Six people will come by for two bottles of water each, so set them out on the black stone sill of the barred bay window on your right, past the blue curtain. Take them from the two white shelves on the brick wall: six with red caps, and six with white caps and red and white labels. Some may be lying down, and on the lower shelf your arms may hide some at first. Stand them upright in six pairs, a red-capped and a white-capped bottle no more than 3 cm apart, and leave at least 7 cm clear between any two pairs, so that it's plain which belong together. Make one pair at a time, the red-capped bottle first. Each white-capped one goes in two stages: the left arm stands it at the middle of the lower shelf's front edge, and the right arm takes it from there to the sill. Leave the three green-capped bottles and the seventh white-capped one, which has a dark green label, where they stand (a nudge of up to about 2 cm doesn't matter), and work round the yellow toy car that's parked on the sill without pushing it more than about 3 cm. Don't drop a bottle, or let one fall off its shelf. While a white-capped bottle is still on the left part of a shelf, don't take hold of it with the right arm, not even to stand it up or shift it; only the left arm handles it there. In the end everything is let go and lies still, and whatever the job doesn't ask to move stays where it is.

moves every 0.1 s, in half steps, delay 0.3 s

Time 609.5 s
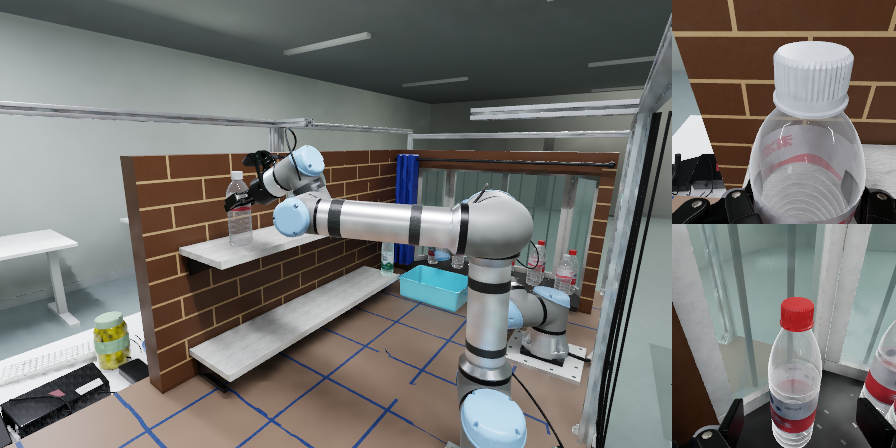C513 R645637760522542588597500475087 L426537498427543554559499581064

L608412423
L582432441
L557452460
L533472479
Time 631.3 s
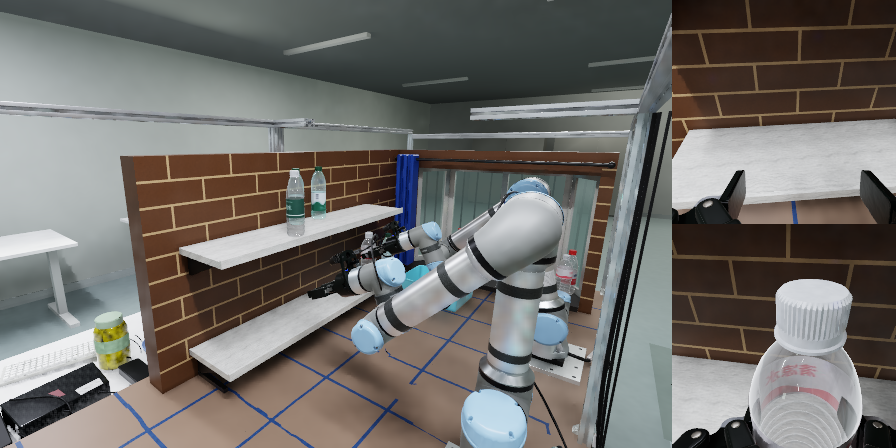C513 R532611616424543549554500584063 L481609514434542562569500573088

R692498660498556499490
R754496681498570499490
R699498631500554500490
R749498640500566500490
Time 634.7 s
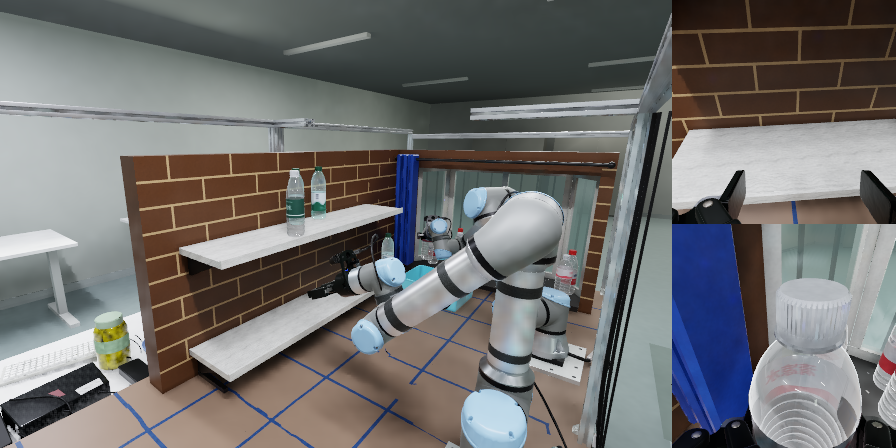C513 R628628736510543590599500489063 L481609514434542562569500573088

R556576583501516498490
R533548549500510500490
R518526526
R508514513
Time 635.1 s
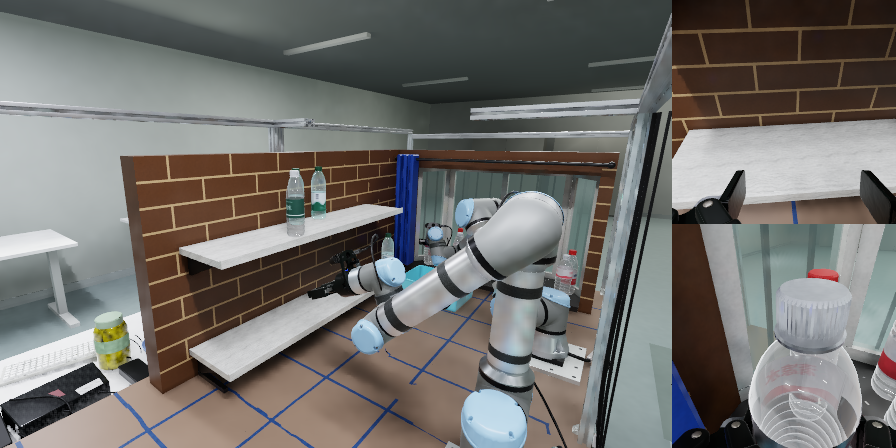C513 R639644756521542588597500477063 L481609514434542562569500573088

R505508506
R502504504
hold
hold
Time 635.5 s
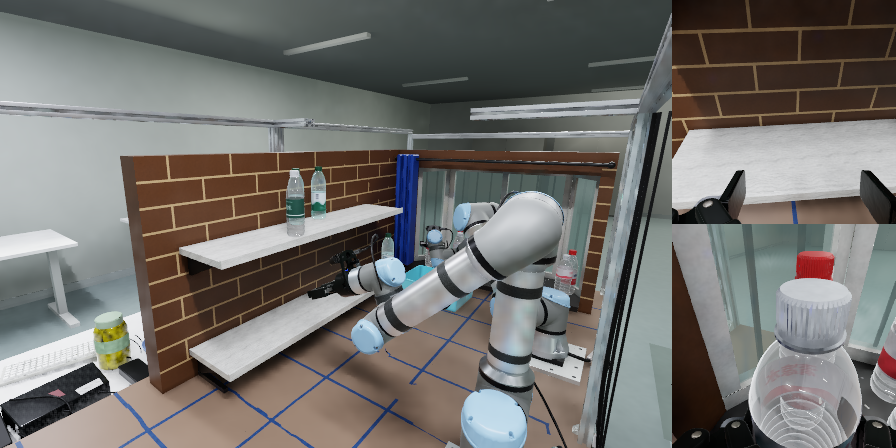C513 R641647759523542588597500475063 L481609514434542562569500573088

hold
hold
hold
R502506501
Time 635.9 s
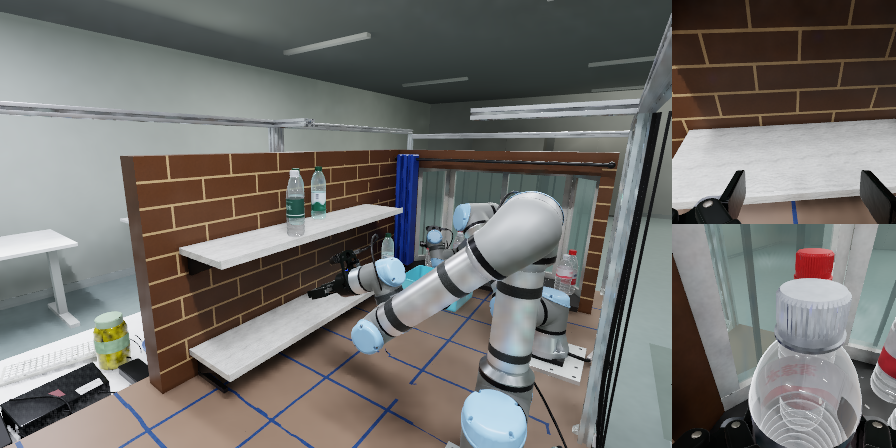C513 R642647759523543587597500475063 L481609514434542562569500573088

R502510504
R501514506
R501512506
R501510506
R500506503
R500502503500498500524
R500500500500498500524
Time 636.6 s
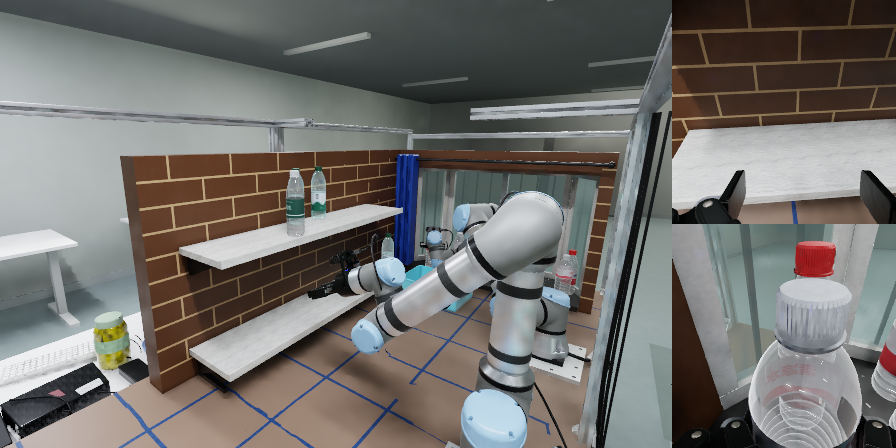C513 R642649760523543587597500475063 L481609514434542562569500573088

R500500500500500500524
R500500500500500500524
R490474460500500500524
R479450423500500500511
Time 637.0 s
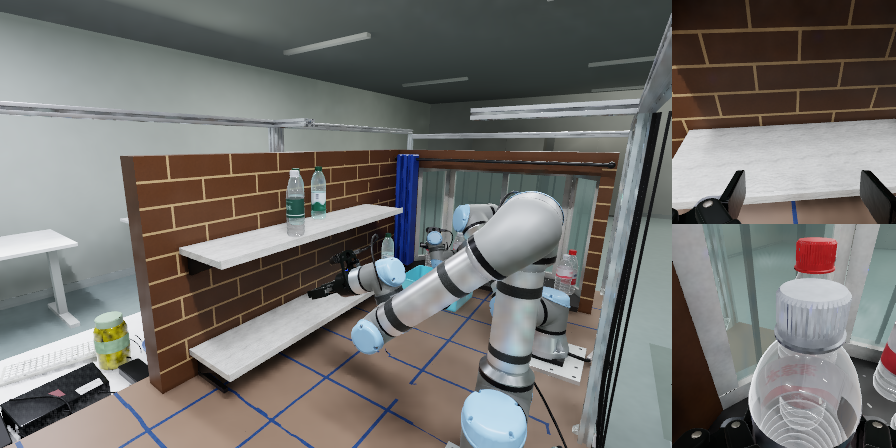C513 R642649760523543588597500475063 L481609514434542562569500573088

R471424387
R462408363
R460400352
R469422383
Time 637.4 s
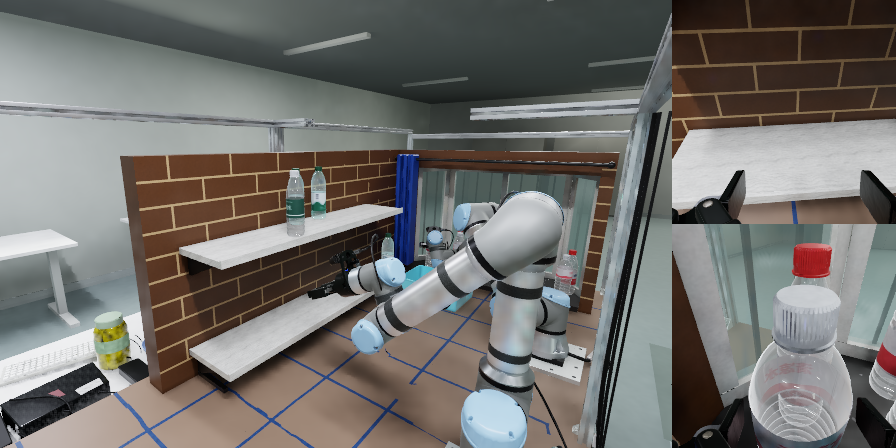C513 R641646755523543588597500475087 L481609514434542562569500573088

R469420380
R466418376
R463410364
R461402353
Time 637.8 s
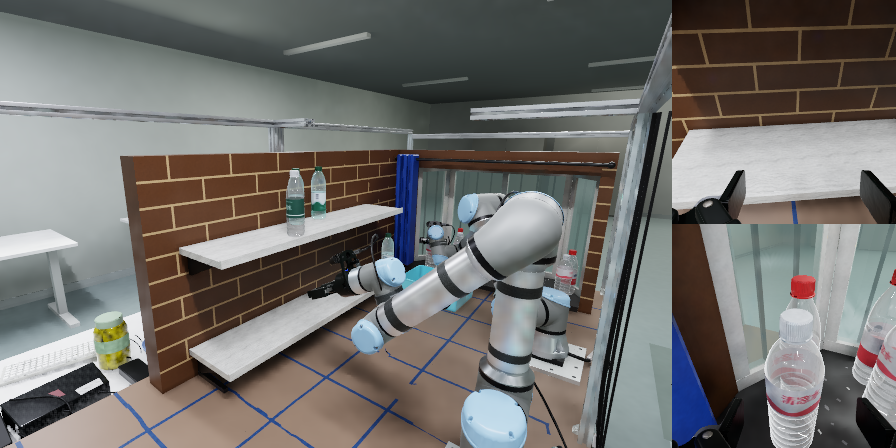C513 R637636741523542588597500475087 L481609514434542562569500573088

R469424383
R469422380
R478446415
R485464439
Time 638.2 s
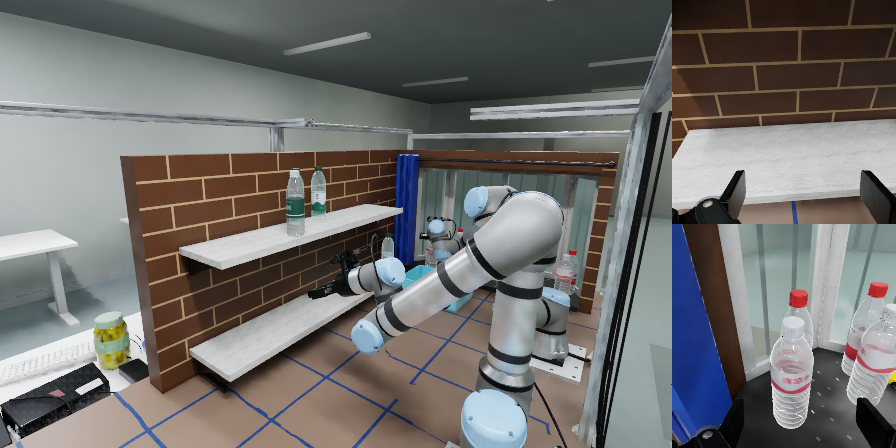C513 R633624724523542588597500475087 L481609514434542562569500573088

R492480464
R494490481
R495496489
R498498493
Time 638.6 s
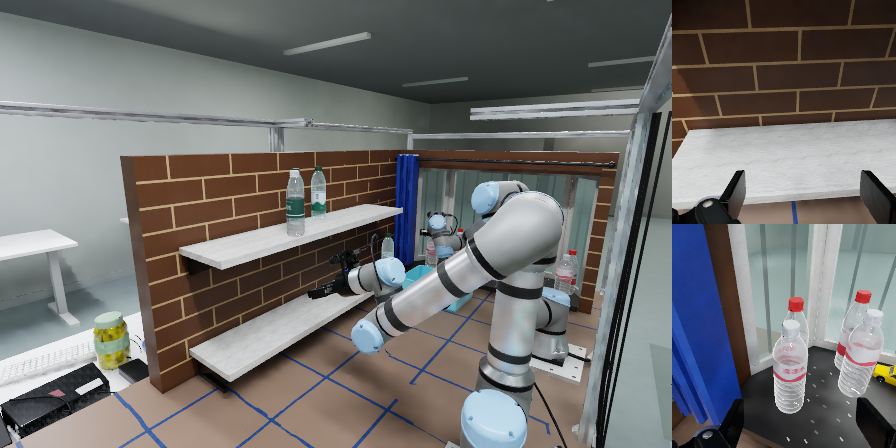C513 R630617714523542588597500475087 L481609514434542562569500573088

R498500496
hold
hold
hold
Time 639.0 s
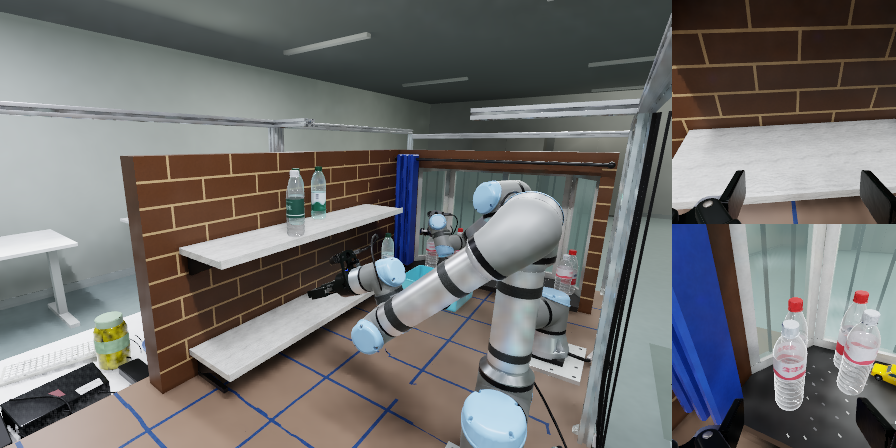C513 R630617713523542588597500475087 L481609514434542562569500573088

hold
hold
hold
hold
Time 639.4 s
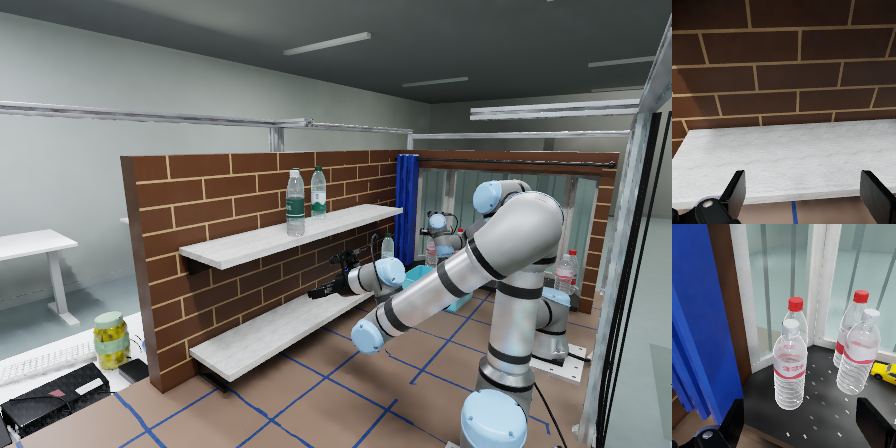C513 R630617713523543588597500475087 L481609514434542562569500573088

hold
hold
hold
hold
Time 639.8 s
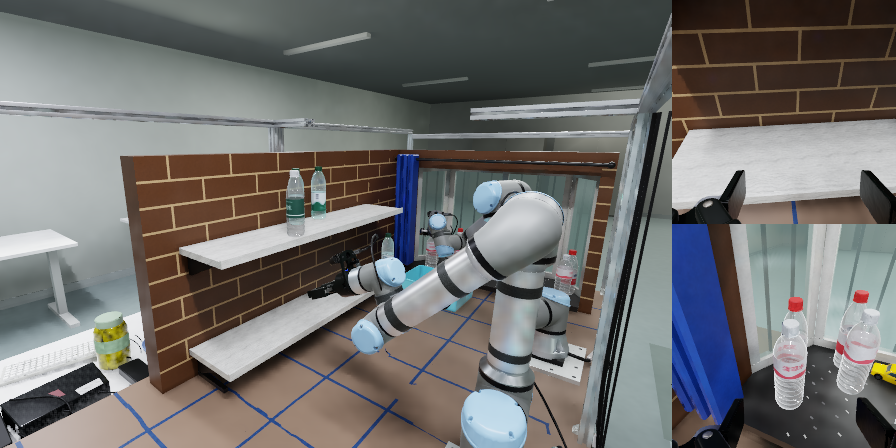C513 R630617713523543588597500475087 L481609514434542562569500573088

hold
hold
hold
hold
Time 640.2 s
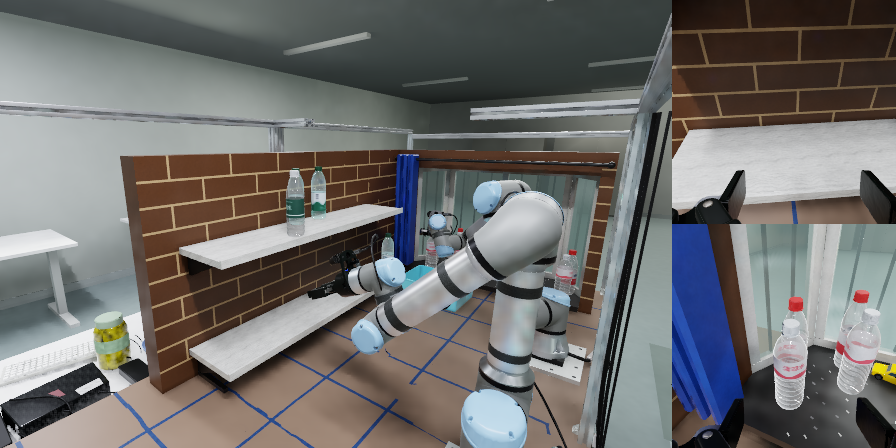C513 R630617713523543588597500475087 L481609514434542562569500573088

done
